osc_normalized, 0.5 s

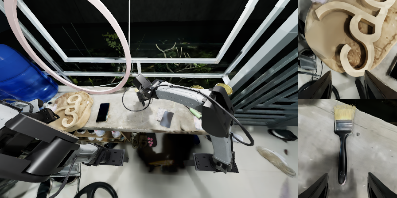R 364 100 103, 52 24 -82, 43 -90 1, 52. L 148 574 165, 38 25 -89, 60 -80 3, 45. Camera -25 34 619, 57 5 -82, 5 -100 -3

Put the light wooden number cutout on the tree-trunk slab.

[0.001, 0.006, 0.013, 0.004, -0.003, -0.001, -0.05, -0.001, -0.004, -0.004, -0.006, 0.002, -0.002, 0.06]
